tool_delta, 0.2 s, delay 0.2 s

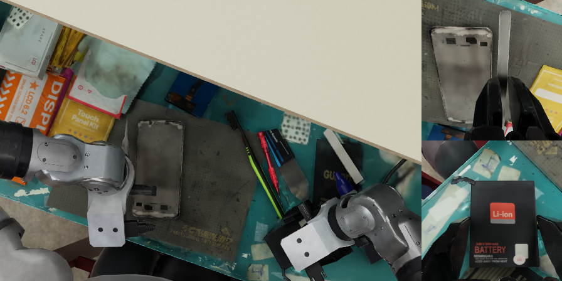R 129 845 -22, -42 87 -25, -49 1 87, 60. L -131 824 58, -2 100 -7, -100 -2 5, 8. Camera 891, 0 99 15, 100 0 0

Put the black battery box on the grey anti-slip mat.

R499514499482500534486 L477561499502494508492
